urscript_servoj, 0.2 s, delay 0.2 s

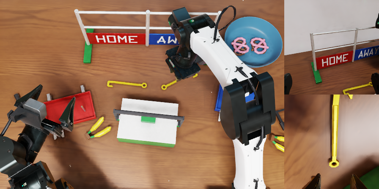R joints 23 129 109 -71 -10 81, 391 -70 71, -9 15 -98, -87 -49 1, 31. L joints 33 32 12 17 55 1, 257 257 239, 93 -36 -3, -36 -93 0, 90. Camera 28 32 901, 33 1 -94, 1 -100 -1
servoj([0.3960, 2.2500, 1.8981, -1.2424, -0.1682, 1.4167]) # right
rq_move(166) # right
servoj([0.5812, 0.5538, 0.2028, 0.2890, 0.9592, 0.0160]) # left
rq_move(0) # left

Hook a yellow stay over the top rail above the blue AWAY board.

servoj([0.4141, 2.2727, 1.8123, -1.1319, -0.1655, 1.4323]) # right
rq_move(170) # right
